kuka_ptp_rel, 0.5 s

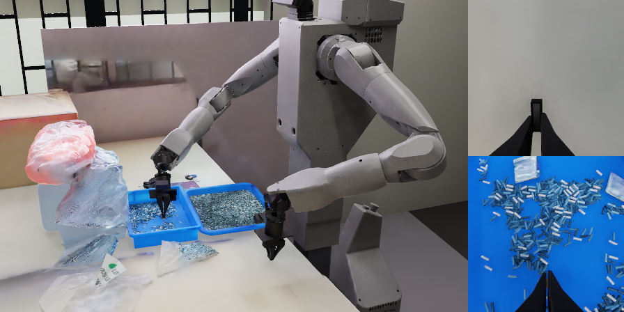R joints -45 -34 74 75 -29 -21 36, 613 -17 26, 15 64 -75, 97 -23 0, 1. L joints -11 66 -22 -109 -17 27 63, 355 377 25, 0 -12 -99, -100 -6 1, 8. Camera 958 1703 890, -32 -88 -34, -94 34 0

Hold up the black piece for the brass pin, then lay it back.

R: PTP_REL {A1 0.17, A2 0.35, A3 0.15, A4 -0.86, A5 0.16, A6 0.62, A7 0.00}
R: GRIP(0.0)
L: PTP_REL {A1 0.13, A2 -0.60, A3 -0.45, A4 0.91, A5 -0.41, A6 -0.55, A7 -0.37}
L: GRIP(4.5)
